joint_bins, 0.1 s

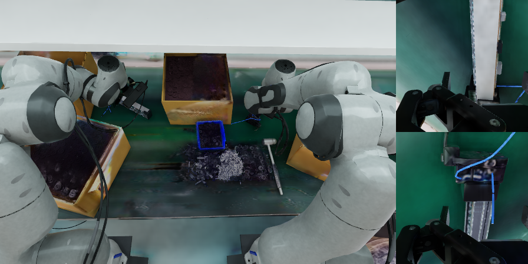R joints -7 25 4 -123 -6 158 36, 621 -342 71, 19 -3 -98, 56 83 9, 87. L joints 8 32 -8 -114 33 161 -82, 682 305 67, 31 12 -94, -79 59 -19, 88. Camera -8 -11 942, 50 -4 -87, -2 -100 3

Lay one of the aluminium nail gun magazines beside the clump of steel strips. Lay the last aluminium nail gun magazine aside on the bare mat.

129 136 126 138 128 121 129 254 125 135 129 138 126 116 127 255
